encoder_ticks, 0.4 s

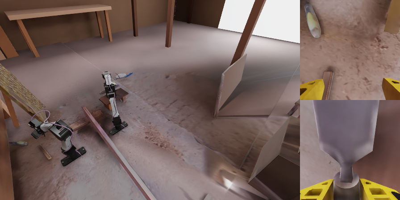R joints -24 119 123 -79 -8 65, 420 -388 206, 30 2 -95, -95 -5 -30, 28. L joints 24 69 45 -20 4 2, 320 359 153, 68 23 -70, 33 -94 2, 67. Camera -929 185 1176, 57 -53 -63, -68 -73 0
1779,3399,3451,1147,1956,2782,28,2316,2838,2556,1824,2091,2074,67

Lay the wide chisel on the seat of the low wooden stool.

1766,3520,3540,1047,1979,2769,0,2354,3120,2633,2065,1985,1993,68
